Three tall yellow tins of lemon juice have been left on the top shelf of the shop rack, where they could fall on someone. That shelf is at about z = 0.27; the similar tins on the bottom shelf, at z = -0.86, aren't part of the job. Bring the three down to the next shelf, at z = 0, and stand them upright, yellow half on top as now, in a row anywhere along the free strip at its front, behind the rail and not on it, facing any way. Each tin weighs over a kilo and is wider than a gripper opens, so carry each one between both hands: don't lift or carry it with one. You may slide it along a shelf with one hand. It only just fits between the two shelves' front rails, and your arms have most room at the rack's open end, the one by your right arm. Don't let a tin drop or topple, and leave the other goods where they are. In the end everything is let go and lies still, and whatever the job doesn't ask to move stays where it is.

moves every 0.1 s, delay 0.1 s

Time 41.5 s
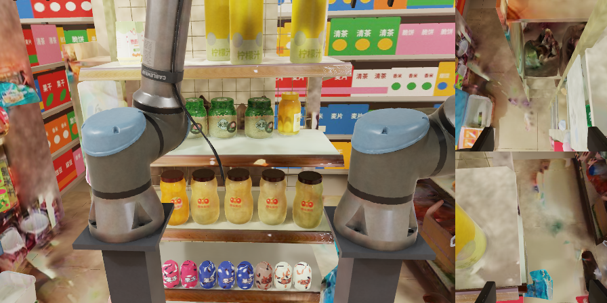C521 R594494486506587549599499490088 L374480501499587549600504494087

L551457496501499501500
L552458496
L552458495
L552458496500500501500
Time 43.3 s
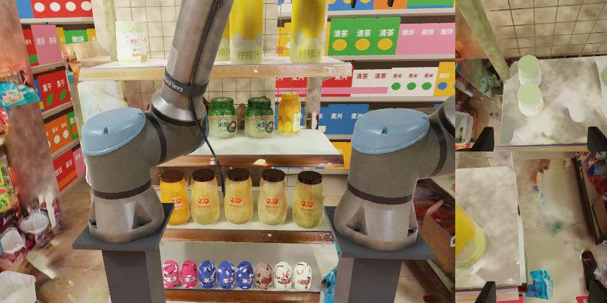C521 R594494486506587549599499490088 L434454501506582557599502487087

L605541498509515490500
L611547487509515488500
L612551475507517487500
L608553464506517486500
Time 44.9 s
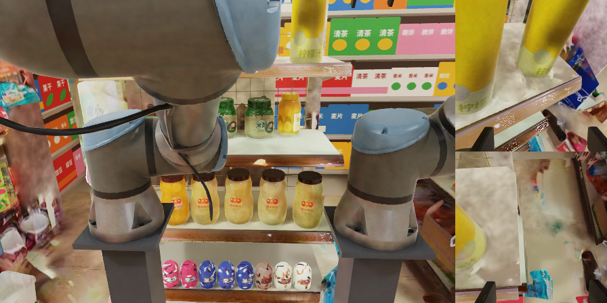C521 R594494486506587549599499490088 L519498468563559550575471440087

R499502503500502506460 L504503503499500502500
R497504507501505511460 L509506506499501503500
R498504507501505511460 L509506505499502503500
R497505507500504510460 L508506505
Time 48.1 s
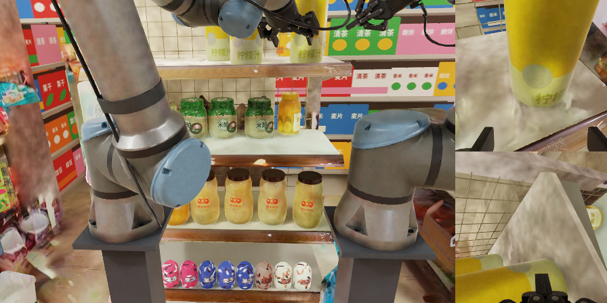C521 R588505507435552556542585469000 L548515486538559571589496455087

R499503505500500507500 L506502505502497500500
R499503504500500506500 L506502504503497500500
R500503504499500506500 L506502504503498500500
R500502503499500505500 L505502503
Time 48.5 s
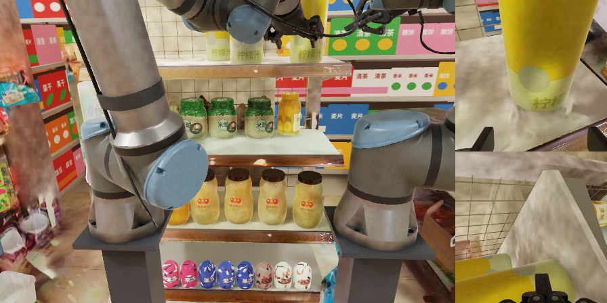C521 R588506508431547556536588470000 L550516487536557574591498458087

R500502503499500505500 L504501503501498500500
R499502502500500504500 L504500502
R500502502500499504500 L504500502502498500500
R500502502499499504500 L503501502
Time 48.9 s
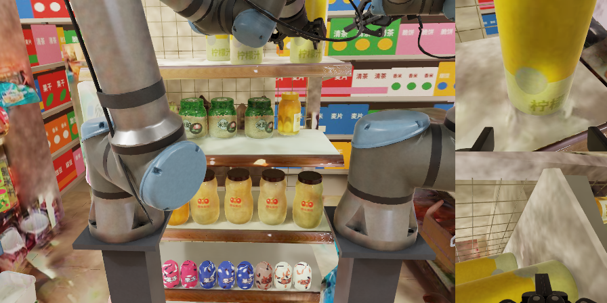C521 R587506509429543555531590469000 L551517488534556575591499460087

R500502502499499503500 L503501502502498500500
R499501502500500503500 L503502502
L503501502
R500501502500500503500 L502500502501499500500
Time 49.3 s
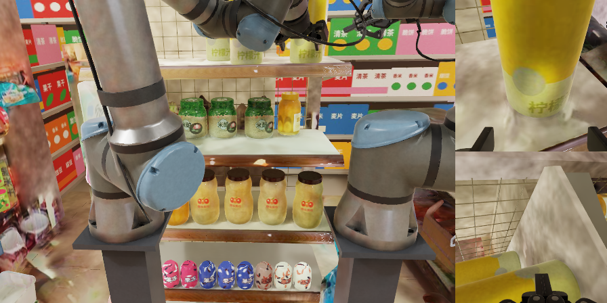C521 R587506510427540555528591469000 L552518489533555577592499461087

R500501501 L502500501
R500501502499500503500 L503500501
R500501501 L503499502501499500500
R500502502499500503500 L503499502
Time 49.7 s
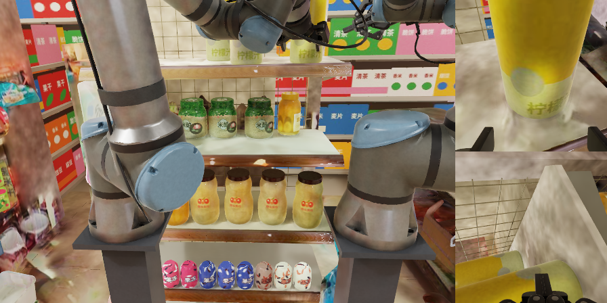C521 R587507510425539554525592469000 L553518489532554578593500462087

R500501501500500503500 L502500502501499500500
R500501502500499503500 L502500501501499500500
R500501501500499502500 L502500501
R500501502500500502500 L503500501501499499500
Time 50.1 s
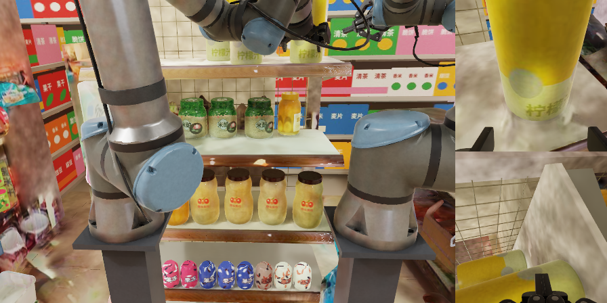C521 R587507511424537553522592469000 L553519490531554579593501463087

L502500502
hold
hold
hold
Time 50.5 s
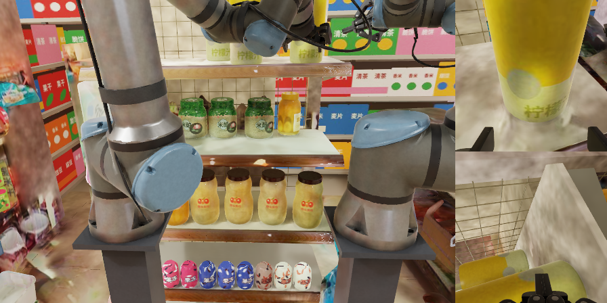C521 R587507511424535554521593469000 L554519490531553579593500464087

hold
R495503502 L502499506
R490504503 L503499511
R485505505 L504500514
R486505505 L503500513
R487505505 L503500512
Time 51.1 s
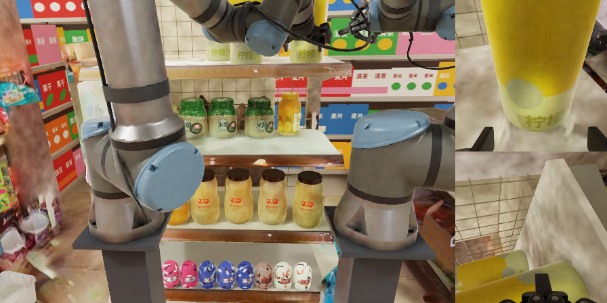C521 R583509513424535554521593469000 L555519494531553579593500464087

R489504504 L502499511
R490503503 L502500510
R491503503 L502500509
R494502502 L502500506
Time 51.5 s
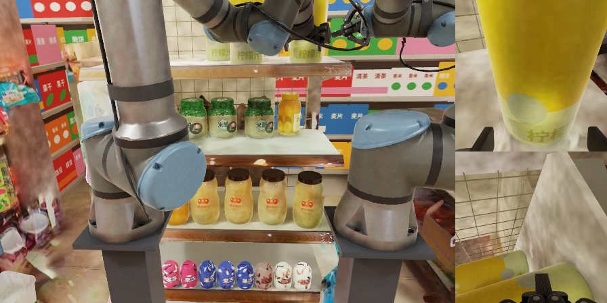C521 R579510514424535554521593469000 L556519498531553579593500464087

R494502502 L502499505
R495502502 L502499505
R494503502 L502500507
R495502502 L502500506
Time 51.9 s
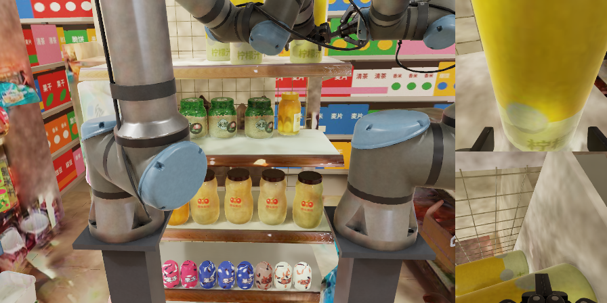C521 R577511515424535554521593469000 L557519500531553579593500464087

R495502502 L502500506
R495501502 L502500505
R496502502 L502500505
R496501502 L502499504
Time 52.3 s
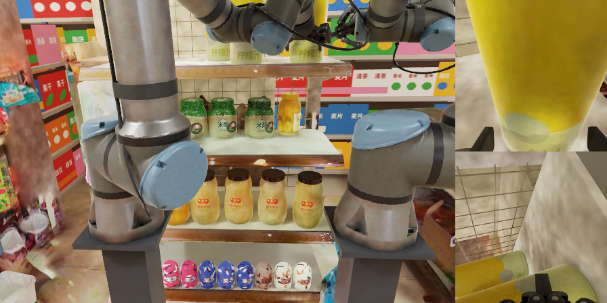C521 R576511515424535554521593469000 L557519502531553579593500464087

R497502502 L502499504
R497501501 L501500503
R497501501 L501501503
R497501501 L501500503
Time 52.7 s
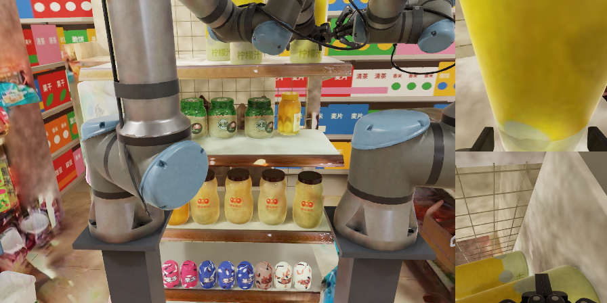C521 R575512516424535554521593469000 L558519503531553579593500464087

R497501501 L501499503
R498501501 L501499503
R497501501 L501500502
R497501501 L501501503
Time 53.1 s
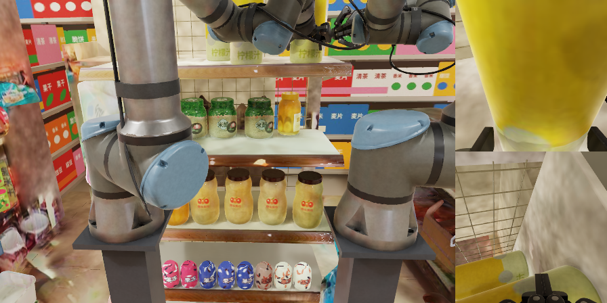C521 R574512516424535554521593469000 L558518504531553579593500464087

R497501501 L501500503
R498501501 L501500503
R498501501 L501499503
R498501501 L501500503
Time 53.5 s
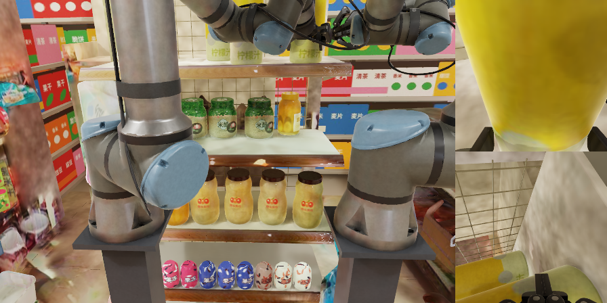C521 R573512516424535554521593469000 L559519505531553579593500464088

R498500501 L500500502
hold
hold
hold
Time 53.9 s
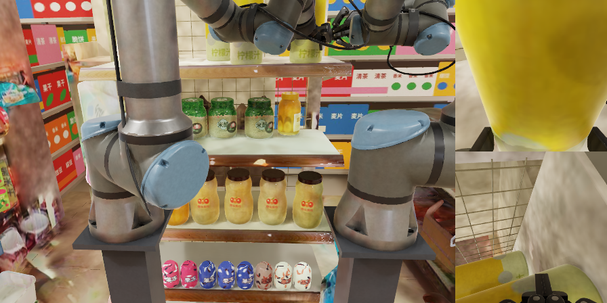C521 R573512517424535554521593469000 L559519505531553579593500464088

hold
R499500500 L500500500500499501460
R498500499 L500500500500499501460
R497500499 L500500500500500500460
R497500499
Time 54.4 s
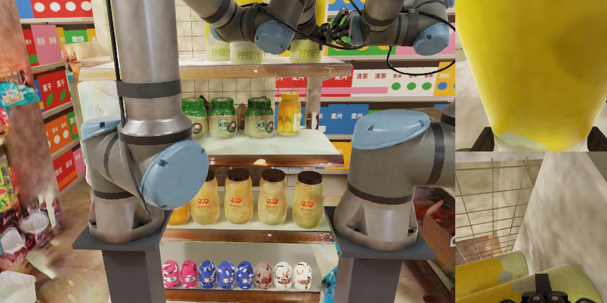C521 R572512516424535554521593469000 L559518505530553579594500465087

R498499499 L501500500
R498499498
R498499498
hold
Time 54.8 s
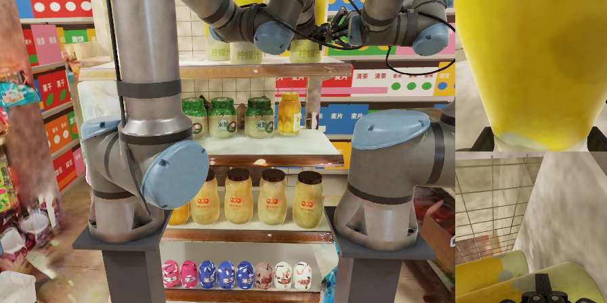C521 R572512516424536554521593469000 L559519505531553579593500464087

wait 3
R498498499 L501498499
R497497499 L501496499
R497492499 L501492499
R498488499 L502488499
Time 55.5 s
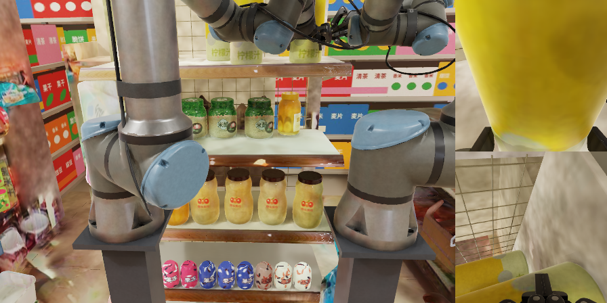C521 R571512516424536554521593468000 L558518505530553579593500464087

R499482499 L502481500
R499480499 L502478500
R498485499 L502483500
R498493499 L502490499
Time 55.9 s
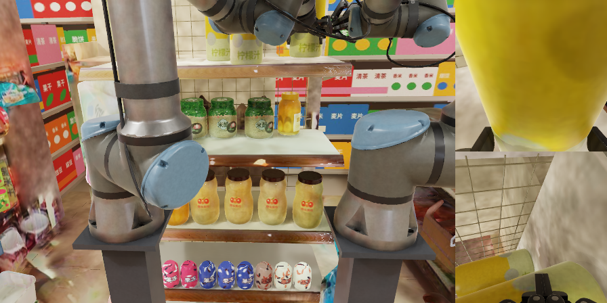C521 R571506516424536554521593469000 L559513505530553579593500464087

R498498499 L502496499
R498499499 L502496500
R498499499 L502496500
R498499499 L502496500
R498499499 L502496499
R498499499 L502496499
R497499493 L501496494
R496499487 L500496488
R495499482 L499496483
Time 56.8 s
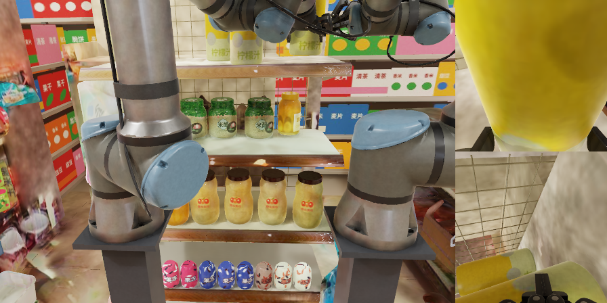C521 R571506515424536555521593469000 L558513504530554579593501464087

R495499482 L498496483
R495499482 L498496483
R495499482 L498496484501501500490
R496499482500500501500 L499496484
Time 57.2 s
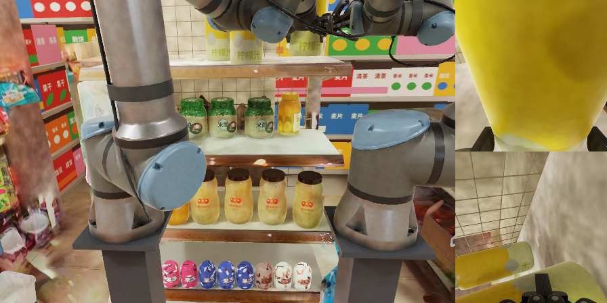C521 R570506509424536555521593469000 L557513498530553579593501464087

R496499483 L499496484
R495498482 L499496484
R495498482 L498496484501501499490
R495499482500500500500 L498496483
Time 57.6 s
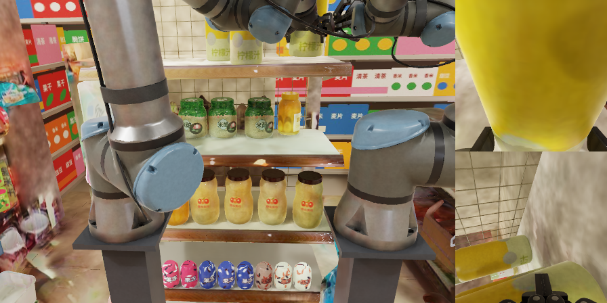C521 R569506503424536555521593469000 L556513492530553579593501464087

R495499482 L498496483500502499490
R495499482 L499496483
R495499483500500501500 L499497484
R495499483 L499497484
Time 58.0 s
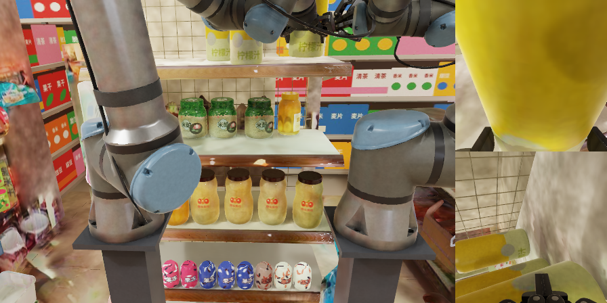C521 R568506497425536556521593468000 L554513486531554578593501462087

R495499483500501501500 L498496484
R495499482 L498496483501502499490
R495499482 L498497483
R495499483 L498497484
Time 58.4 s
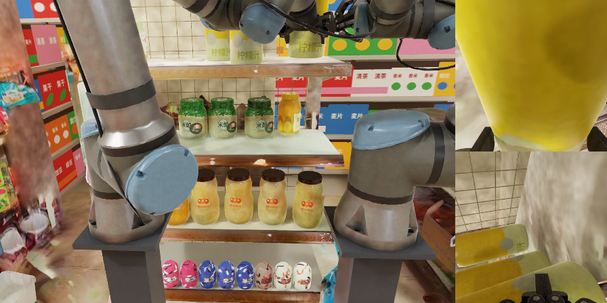C521 R566506491426535557520593468000 L553513481532553578592501461087

R496499483500501500500 L499496484
R496500483 L499497483500502499490
R496500488 L500497489
R496500488 L499497489
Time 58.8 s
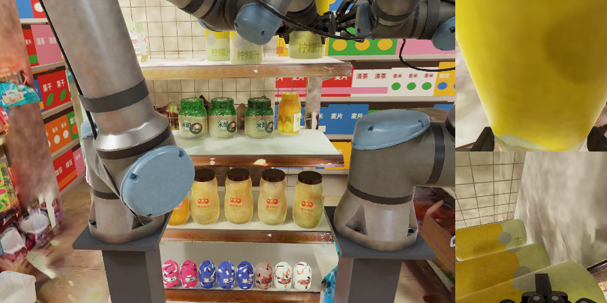C521 R565506486427536558520593468000 L552513475533553578592501460087

R496500487 L499497488
R495500482500500501500 L498497483
R495500483 L498497484501502499490
R495500482500501501500 L498497484
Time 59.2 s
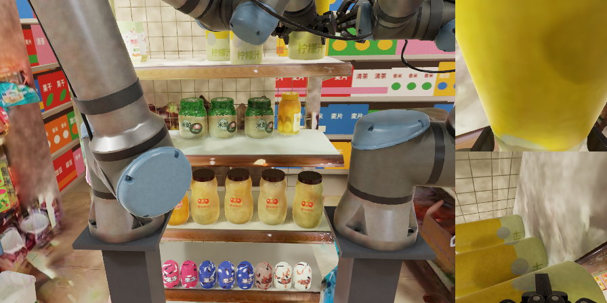C521 R564506481427535558519593468000 L551513471534553578591501460087

R495500483 L498497484
R495500482 L498497483
R495500483500500500500 L498497484500501499490
R496503485 L498500486
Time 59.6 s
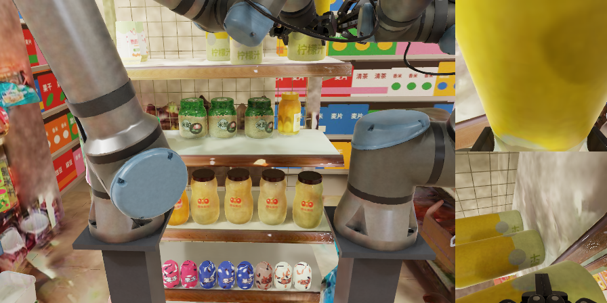C521 R563506475428535559519593468000 L549513465535553577591501458087

R496506486 L499503487
R497510490 L500507490
R497512492 L501509492
R498514496 L502511497
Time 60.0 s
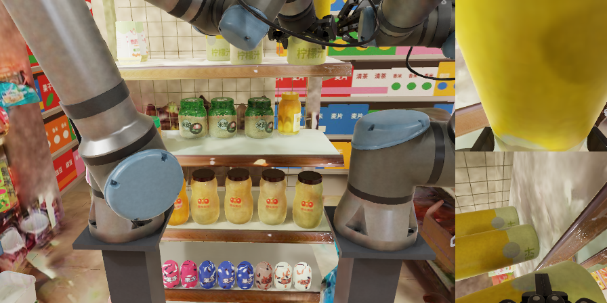C521 R562509471428535560519593468000 L549516462535553577591501458087

R499516498 L502513498
R499516499499498501500 L502513499
R499517499 L503514499500499499490
R499516499 L503513499
